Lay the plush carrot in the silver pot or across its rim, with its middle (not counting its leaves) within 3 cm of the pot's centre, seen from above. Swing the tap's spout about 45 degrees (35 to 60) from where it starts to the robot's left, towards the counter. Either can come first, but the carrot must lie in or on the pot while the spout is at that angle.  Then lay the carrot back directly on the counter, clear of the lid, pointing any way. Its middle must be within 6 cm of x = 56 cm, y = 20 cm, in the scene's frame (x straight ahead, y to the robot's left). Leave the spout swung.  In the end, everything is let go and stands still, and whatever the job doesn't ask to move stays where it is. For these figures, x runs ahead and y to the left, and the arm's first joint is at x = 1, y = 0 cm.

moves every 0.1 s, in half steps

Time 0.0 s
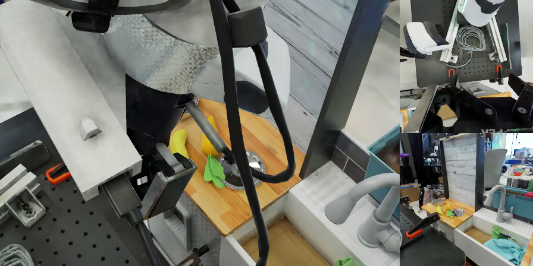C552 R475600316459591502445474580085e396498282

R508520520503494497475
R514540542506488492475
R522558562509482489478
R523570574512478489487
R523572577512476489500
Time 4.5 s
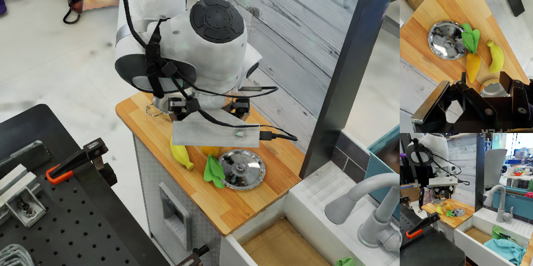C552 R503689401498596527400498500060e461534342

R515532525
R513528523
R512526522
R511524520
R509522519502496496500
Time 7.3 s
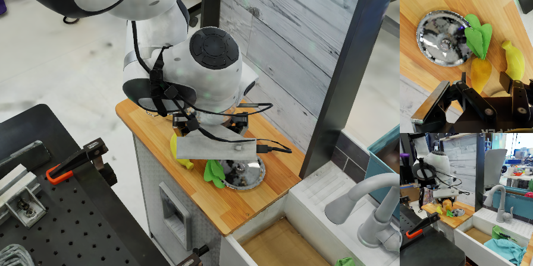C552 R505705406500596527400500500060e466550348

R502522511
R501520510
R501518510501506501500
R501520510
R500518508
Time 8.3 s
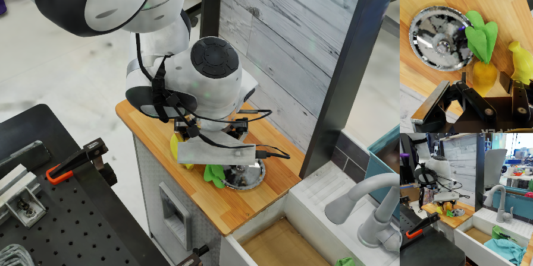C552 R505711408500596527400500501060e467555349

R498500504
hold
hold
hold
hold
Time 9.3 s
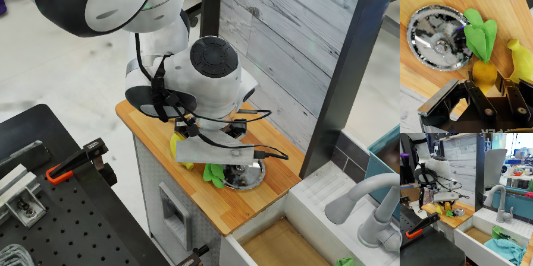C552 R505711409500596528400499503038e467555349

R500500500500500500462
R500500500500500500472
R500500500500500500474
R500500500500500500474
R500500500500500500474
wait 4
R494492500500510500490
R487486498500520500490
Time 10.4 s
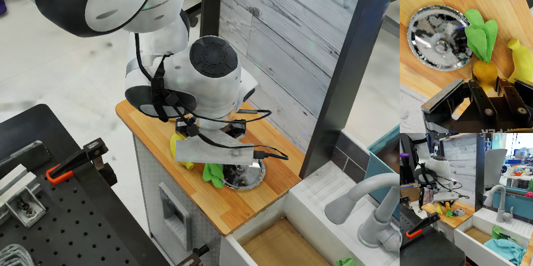C552 R505711409501596528400500505027e467555350

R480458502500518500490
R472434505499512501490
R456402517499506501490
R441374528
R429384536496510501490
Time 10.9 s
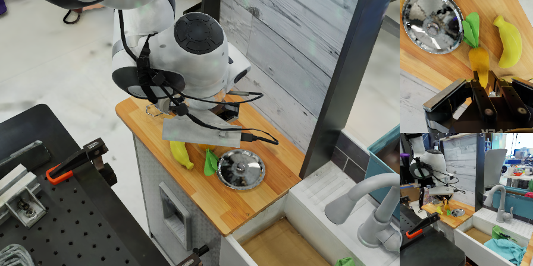C552 R503703414504596529401500511021e463550351

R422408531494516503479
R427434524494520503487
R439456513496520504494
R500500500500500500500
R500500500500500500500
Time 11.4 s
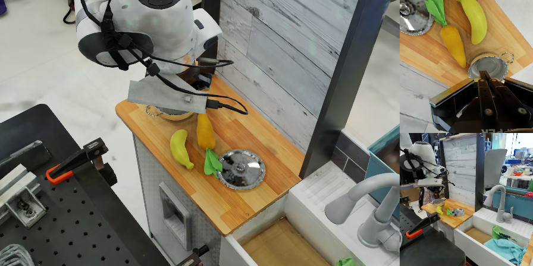C552 R491692424506596529402501519000e450541357

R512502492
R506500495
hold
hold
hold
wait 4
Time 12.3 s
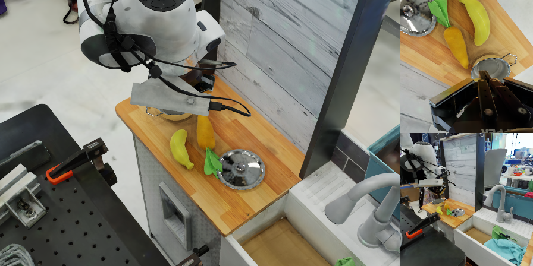C552 R492693423506596528402501519000e452542357

R515506481500490500540
R527512464500480503540
R537518446500474503540
R537522440498472504540
R530520444500472506534
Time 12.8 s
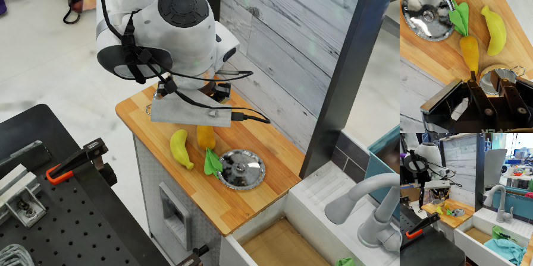C552 R499695416504596529400502507034e458542352

R519518455500474506525
R501510475498482504516
R496508481498484504508
R493506487498486504500
R493506487498486504500
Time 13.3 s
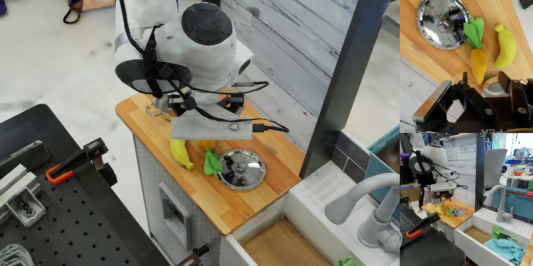C552 R503697411500596529400501498055e463543348

R498506483498488504500
R501508480498488504500
R501508480498488504500
R501508480500488503500
R498506486500490503500
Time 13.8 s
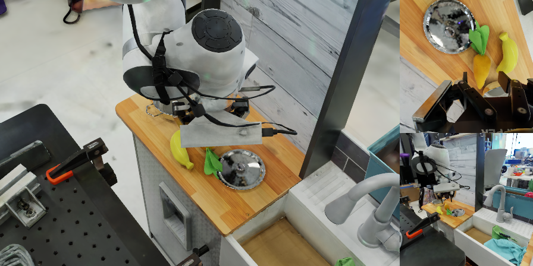C552 R505698408499596528400501492055e465544346

R493504493500494503500
R489502497498496504500
R486502500
R487500501
R489500500
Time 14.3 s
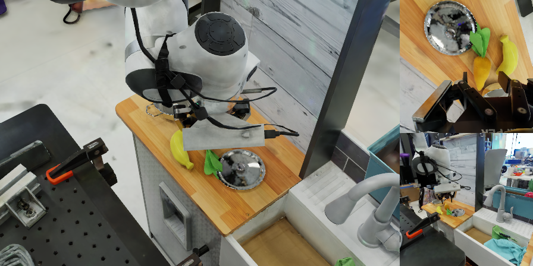C552 R504698408498596528401500490055e465544345

R492500500
R493500498
R497500497
R499498496
R499498496
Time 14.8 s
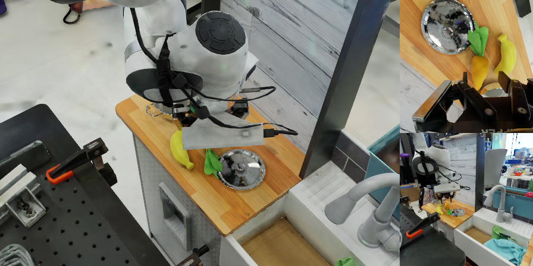C552 R504699408496596528401499489055e465544345

R499498496
R499498496
R500498497
R502498496
R503498497
R503498497
hold
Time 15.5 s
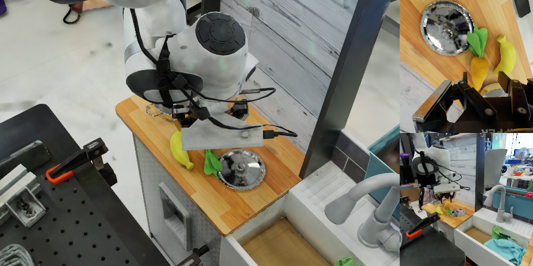C552 R503699408496596528401499490055e465544345

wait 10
R498518504
R498534510
R498546513500498500500
R499554517
R503556521
R508552526
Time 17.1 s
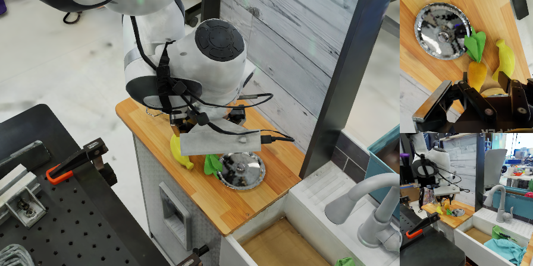C552 R502703407495596527401498489055e466547346

R510548526
R512544527
R509540527
R509540527
R508536526
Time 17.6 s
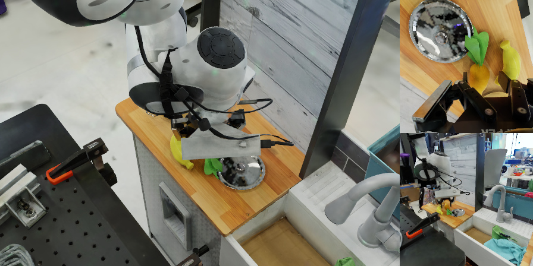C552 R502707408494596527401497488055e467550347

R509532524
R509528522
R511524520
R509522519
R509520519
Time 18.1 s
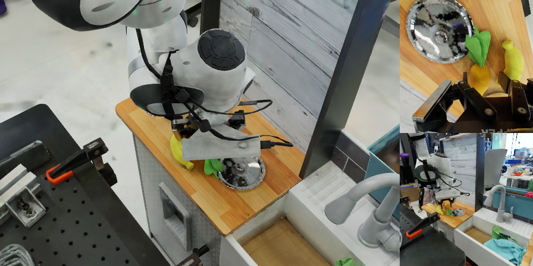C552 R502708409494596527401497488055e468552347

R508520517
R508520514
R504516510
R503510506
R501502504
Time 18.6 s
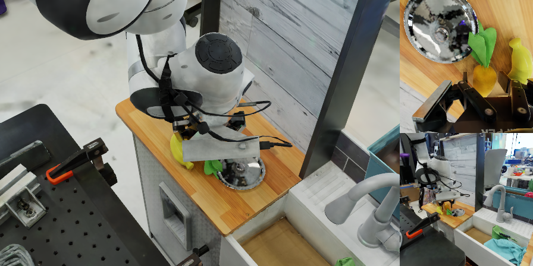C552 R503711411496596527401499489055e468555349

R501496501
R500492500
R499492499
R497494497
R497494497
R497494497
R497494497
R497494497
R499494496
R499494496
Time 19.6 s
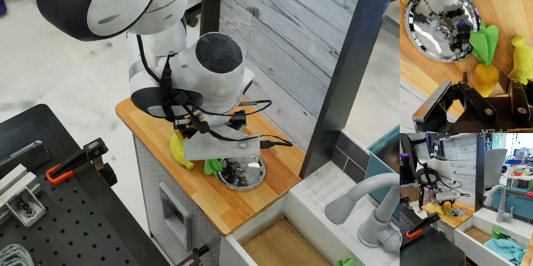C552 R504711411497596528401500489055e468556349

R496496496
R496496496
R496498496
R496498496
R497500497
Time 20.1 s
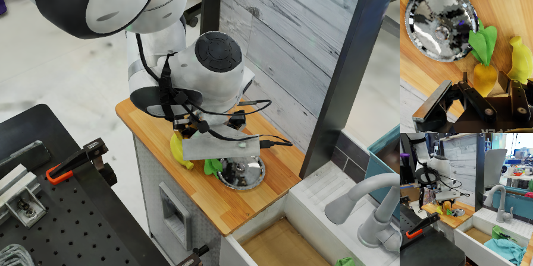C552 R503710411496596527401499489055e468555349

hold
hold
hold
hold
R501500501500498500460
R501500501500498500460
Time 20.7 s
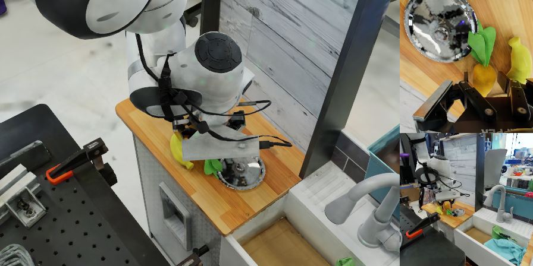C552 R503710411496596528401499489048e468555348

R501500501500498500460
R501500501500498500460
R501500501500498500467
R500502500500498500475
R500502500500498500475
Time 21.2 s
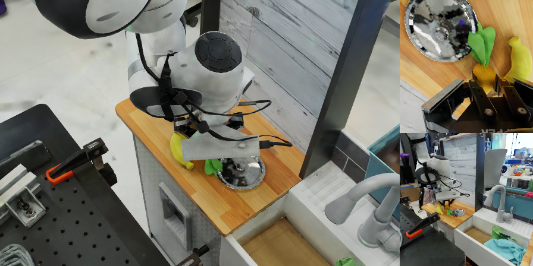C552 R503710411496596528401499489026e468555348

R500502500500498500475
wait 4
R499492499500508500490
R496482496500516500490
R493450496500522500490
R490420495500526500490
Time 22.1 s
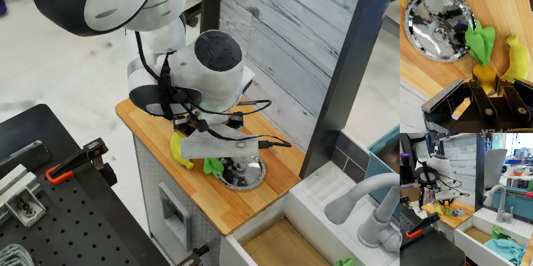C552 R503708411496596528400498492026e467553348

R476392506499530499490
R461374517499534499490
R442394532497536497490
R435420536496534496490
R439450532494532497490
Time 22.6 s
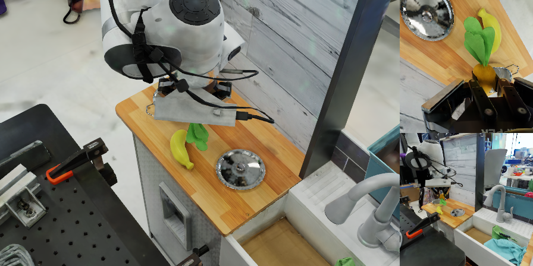C552 R496691418499596529400497508026e458539350

R454472521496528496490
R470488515496524496490
R483494511496522496490
R490498510497520494490
R491496511497518494490
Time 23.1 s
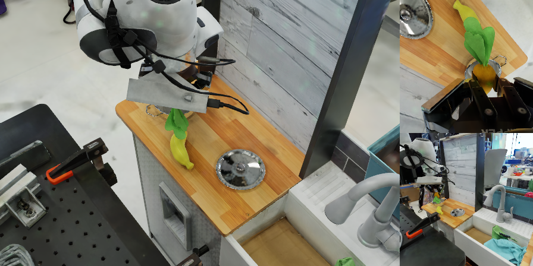C552 R489689422502596527401497517026e450537355

R492496512499516496490
R492496512500514494490
R494496514500514494490
R495496515500514494490
R498496513500514494490
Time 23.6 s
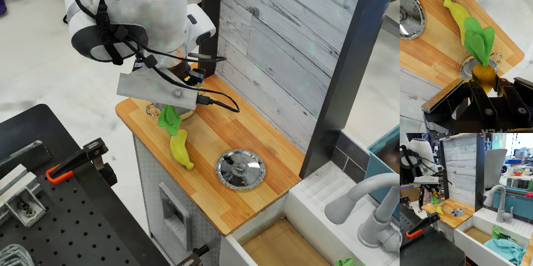C552 R486689424502596527402497520026e448537357

R502496511500512494490
R507496507500510494490
R510496505500510494490
R511496506500510494490
R510496505500510494490
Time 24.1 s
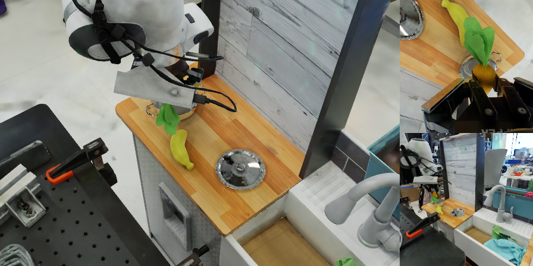C552 R486689424504596526403498522026e446537358

R507498507500508494490
R503498506
hold
hold
R504504499
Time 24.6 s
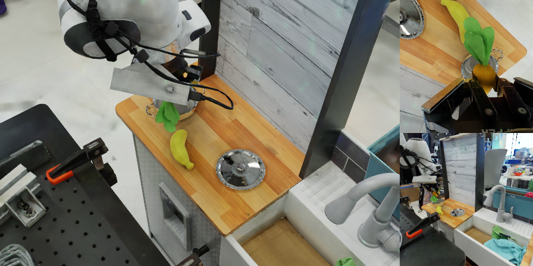C552 R486688425507596526403500525026e444537359

R503504497
R501504499
hold
hold
hold
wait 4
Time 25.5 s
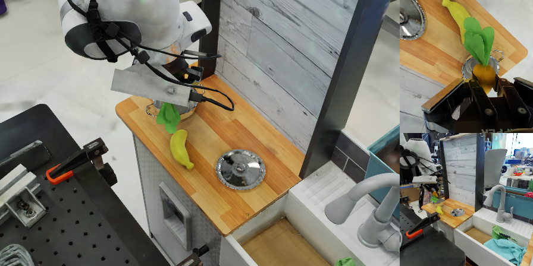C552 R486689425507596526403500526026e444537359

hold
hold
hold
hold
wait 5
R497512500487498504490
